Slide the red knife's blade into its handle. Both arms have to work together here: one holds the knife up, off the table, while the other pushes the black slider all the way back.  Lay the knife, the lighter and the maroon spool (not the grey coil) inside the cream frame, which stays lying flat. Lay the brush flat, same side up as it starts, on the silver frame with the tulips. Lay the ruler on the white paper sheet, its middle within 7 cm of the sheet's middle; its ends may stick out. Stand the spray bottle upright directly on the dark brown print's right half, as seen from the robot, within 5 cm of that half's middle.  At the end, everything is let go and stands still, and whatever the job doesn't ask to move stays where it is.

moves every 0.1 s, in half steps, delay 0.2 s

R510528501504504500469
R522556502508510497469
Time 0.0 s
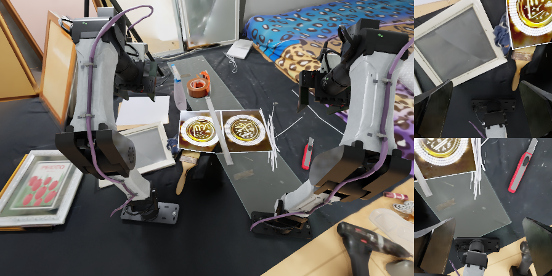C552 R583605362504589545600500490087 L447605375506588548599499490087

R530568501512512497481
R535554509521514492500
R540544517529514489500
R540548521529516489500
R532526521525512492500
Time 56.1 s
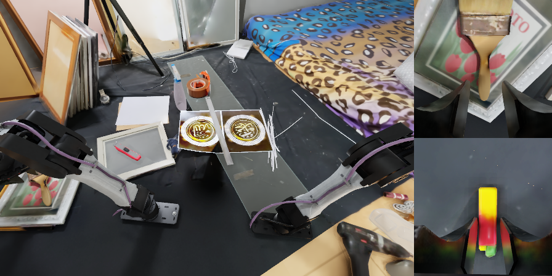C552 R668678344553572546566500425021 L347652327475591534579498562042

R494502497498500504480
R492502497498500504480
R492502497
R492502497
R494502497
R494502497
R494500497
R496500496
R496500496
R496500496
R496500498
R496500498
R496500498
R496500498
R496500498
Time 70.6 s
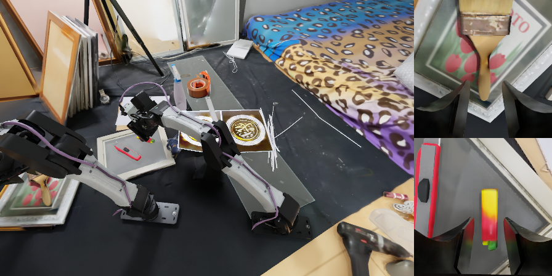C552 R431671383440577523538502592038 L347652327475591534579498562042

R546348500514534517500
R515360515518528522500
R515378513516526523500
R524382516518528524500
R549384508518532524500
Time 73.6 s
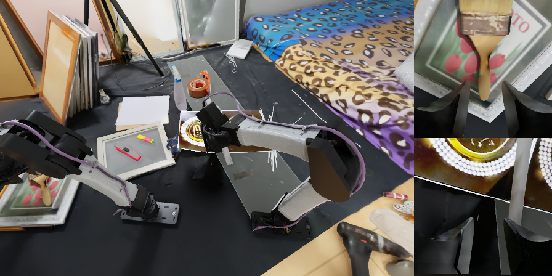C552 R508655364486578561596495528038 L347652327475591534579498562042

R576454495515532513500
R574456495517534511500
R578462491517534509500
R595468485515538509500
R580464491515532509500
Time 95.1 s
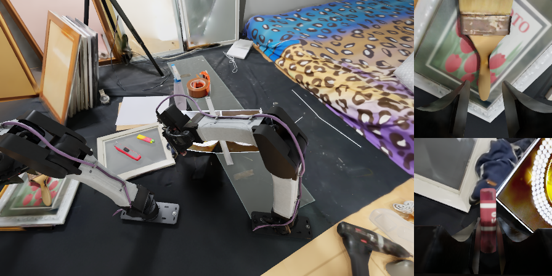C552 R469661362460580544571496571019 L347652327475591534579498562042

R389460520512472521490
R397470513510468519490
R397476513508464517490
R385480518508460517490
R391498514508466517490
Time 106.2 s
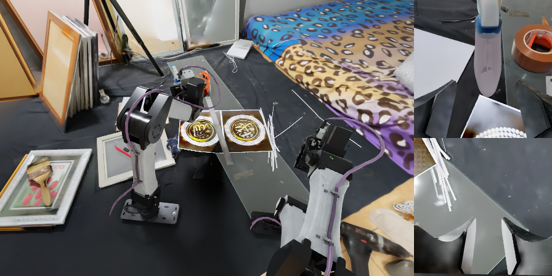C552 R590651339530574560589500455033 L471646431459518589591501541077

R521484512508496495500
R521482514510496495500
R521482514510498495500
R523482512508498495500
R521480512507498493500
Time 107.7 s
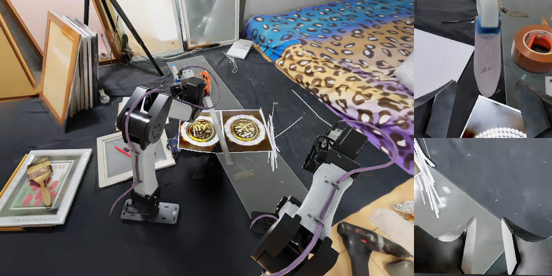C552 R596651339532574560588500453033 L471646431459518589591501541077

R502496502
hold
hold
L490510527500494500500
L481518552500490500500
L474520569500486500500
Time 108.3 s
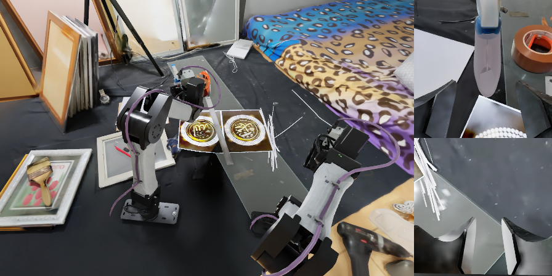C552 R597650339532572561589500454033 L472646431459518589591501541077

L471510553500486500500
L462500544502488500500
L463496535502492500500
L463498535500494500500
L467500533
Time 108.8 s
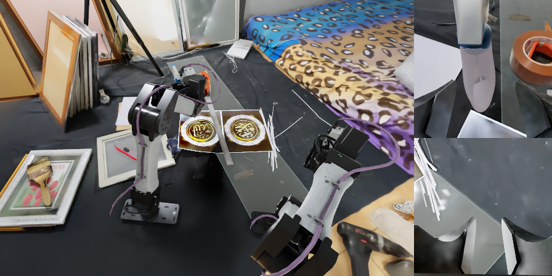C552 R597650339532572561589500454033 L470649442455518588589501545077

L472500529
L478500524
L480502522
L480504522
L480504522
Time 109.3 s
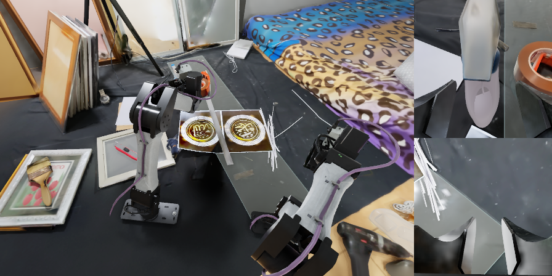C552 R597650339532572561589500454033 L466649446454518587588501547077

L482504520
L483502516
L485500509
L487500507
L486502505
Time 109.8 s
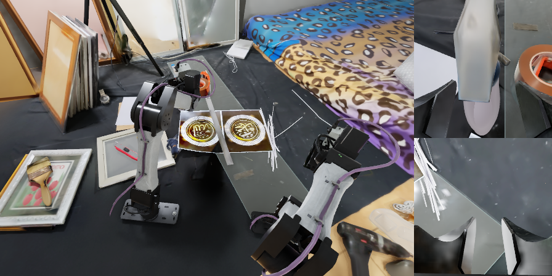C552 R597650339532572561589500454033 L465650449454518587588501547077

L486500505
L486500505
L488500505
L494500505
hold
hold
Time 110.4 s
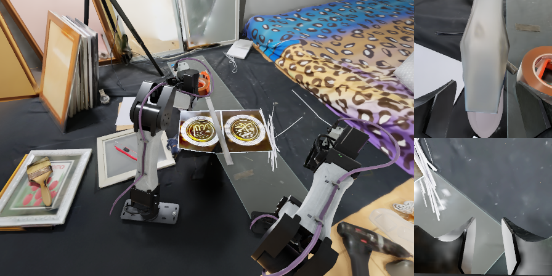C552 R597650339532572561589500454033 L463649450453518587588501547077

hold
hold
hold
L500500500500500500460
L500500500500500500460
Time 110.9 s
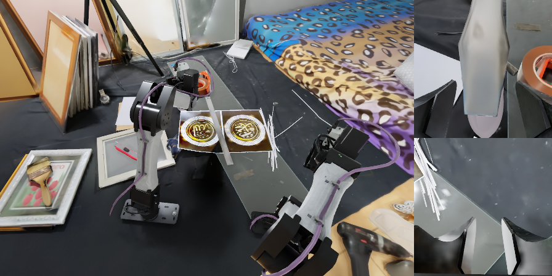C552 R597650339532572561589500454033 L464650450454519587588502547077

L500500500500500500460
L500500500500500500460
L500500500500500500460
L500500500500500500460
hold
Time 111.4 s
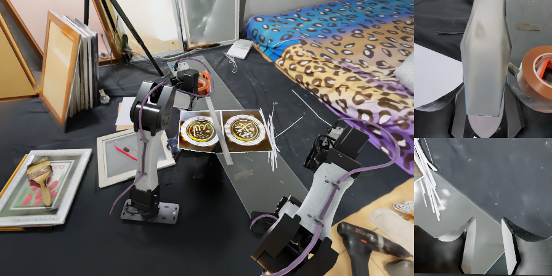C552 R597650339532572561589500454033 L464650450454519587588502547043

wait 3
L500458500
L500416500
L515376491502504500490
L528338481508508497490
L526348482512508497490
L542358474516512495490
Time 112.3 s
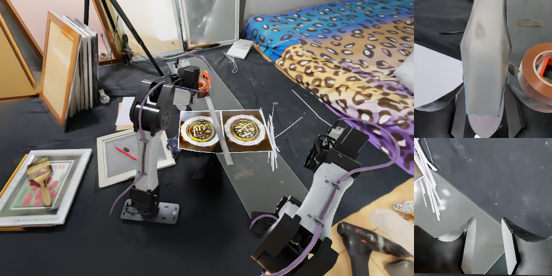C552 R597650339532572561589500454033 L464646450454524586589507546043

L563386464514518495490
L578408457510522497490
L588418452510522497490
L588428446512518495490
L583440442512516495490
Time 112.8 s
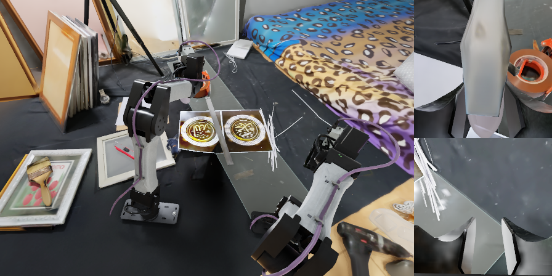C552 R597650339532572561589500454033 L475631446463523590593505537043

L556452455510510495490
L552456455512508495490
L554456453512506495490
L565456444513508493490
L548448454515504493490
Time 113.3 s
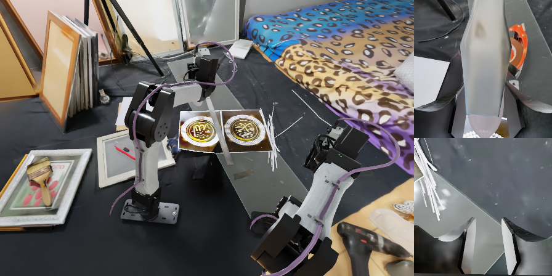C552 R597650339532572561589500454033 L489631439473524593596507526043

L548446452515504491490
L548442454517502488490
L557446447517504488490
L540444456517500488490
L546446454517502488490
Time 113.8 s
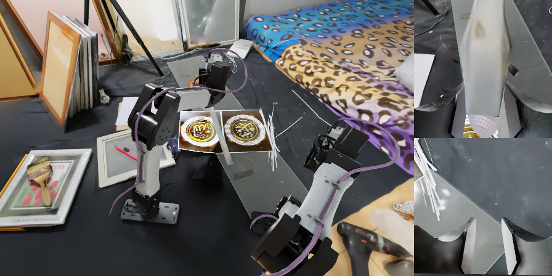C552 R597650339532572561589500454033 L503633433482525595598508517043

L548444456517502486490
L558448451517502486490
L541448460517500486490
L546450458517502486490
L549454459515500485490
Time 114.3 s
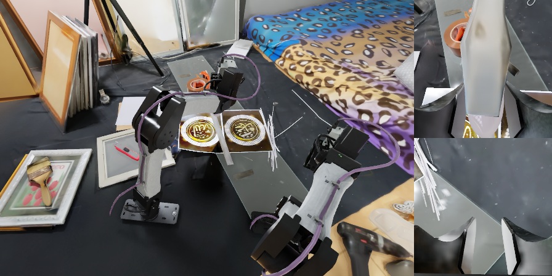C552 R597650339532572561589500454033 L517633425490525596599509508043

L560458454515502485490
L545458464515500485490
L551464465513500487490
L555472467513500487490
L567476462513502487490
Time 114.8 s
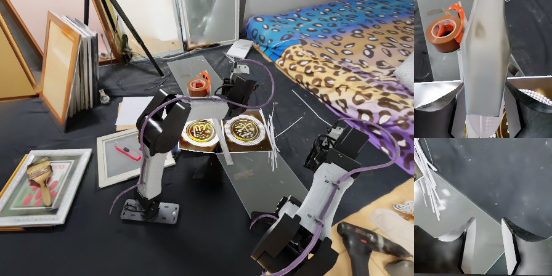C552 R597650339532572561589500454033 L528633417498524597600508500043

L552476473513500485490
L554484473513500485490
L554490477513498483490
L560496475515498483490
L554506477513496483490
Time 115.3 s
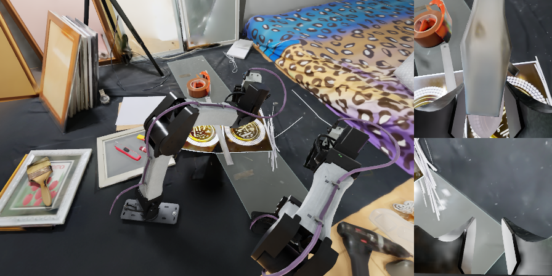C552 R597650339532572561589500454033 L538638411503524597599509494043

L544506480512494481490
L529498489514492481490
L516482497514490481490
L510478499514490481490
L508482495513490483490
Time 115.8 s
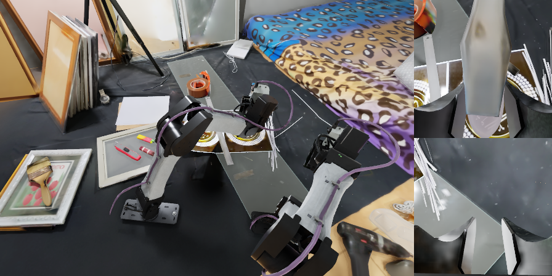C552 R597650339532572561589500454033 L546646408506524597599510492043

L508482495513490483490
L505488493511492485490
L503490494511492485490
L501492494509492487490
L499498492509492487490
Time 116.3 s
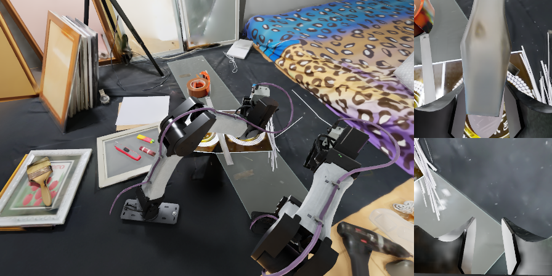C552 R597650339532572561589500454033 L548647408506522597599507493043

L497504492507492489490
L497506490507492489490
L497500492507492489490
L497496490507492489490
L497498490507494491490
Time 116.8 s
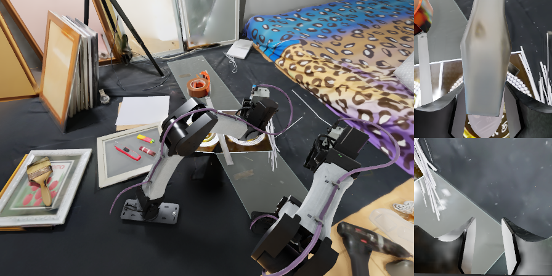C552 R597650339532572561589500454033 L548649408505521598600506493043

L497498490507494491490
L497496490505494491490
L497496490505494491490
L497496490503494494490
L499496492504496496490
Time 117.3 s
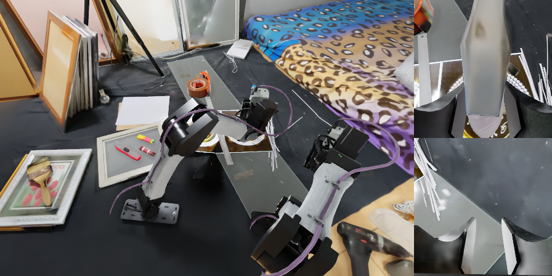C552 R597650339532572561589500454033 L548649408504520598600504495043

L500496496
hold
hold
L498496502
hold
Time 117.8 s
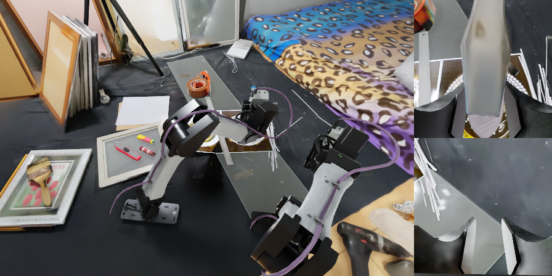C552 R597650339532572561589500454033 L548649407503518598600503496043

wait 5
L500500500
L500502500
hold
L500504502
L500504500500500500531
L500504500500500500531
L500504500500500500529
L498510500
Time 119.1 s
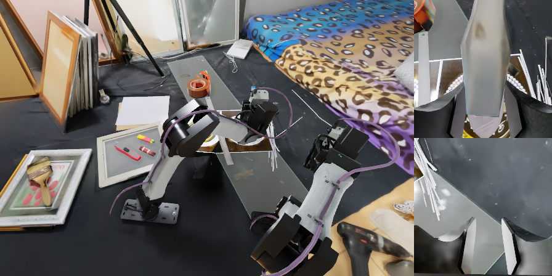C552 R597650339532572561589500454033 L548648407503517598600501496072

L498512498
L498512498
L498512498
L497504470
L497496440
L497486418
L498460408
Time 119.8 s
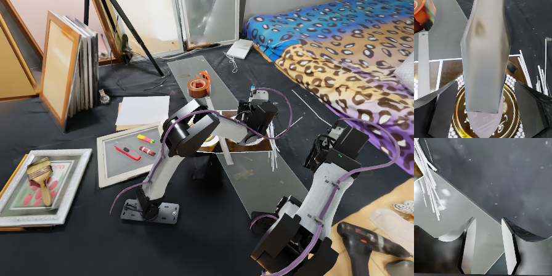C552 R597650339532572561589500454033 L547651404503518598600503497074

L492436410503498494500
L484440437503496494500
L465464463491490495474
L446488483480486496474
L426510505468482499484
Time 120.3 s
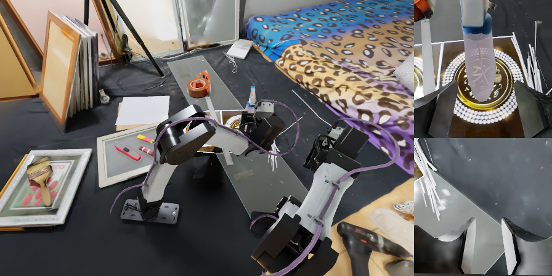C552 R597650339532572561589500454033 L549647388506519598600502494064

L414514524460480498500
L430508528465484495500
L436508528463486491500
L440510521459490492500
L451502518465492491500
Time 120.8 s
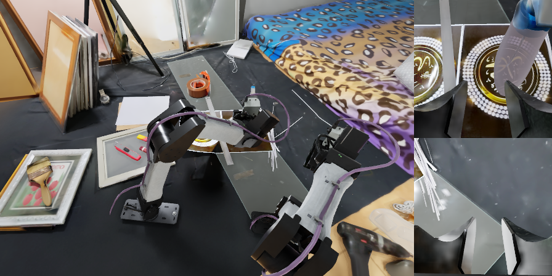C552 R597650339532572561589500454033 L535654392492537593600503507048

L444504523463490489500
L442510521459490490500
L451504516463492491500
L450510523461490491500
L456520520459492494500
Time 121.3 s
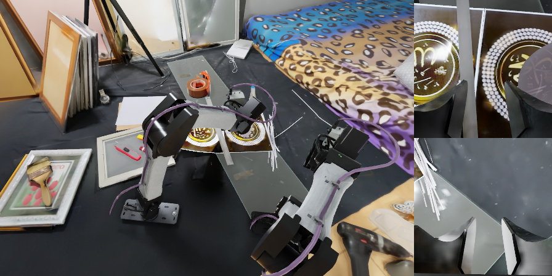C552 R597650339532572561589500454033 L523658400485556582599501517048

L461528518461492493500
L467536517470496499500
L477538510476502500500
L489530511484504499500
L493518515488504499500
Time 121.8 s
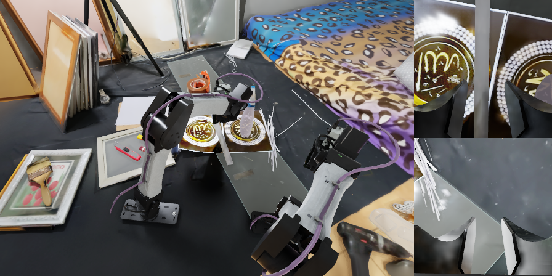C552 R597650339532572561589500454033 L515662405482568571597500524048

L496512518492504501500
L498506520494506499500
L498504520496506498500
L500502522498506498500
L500504524
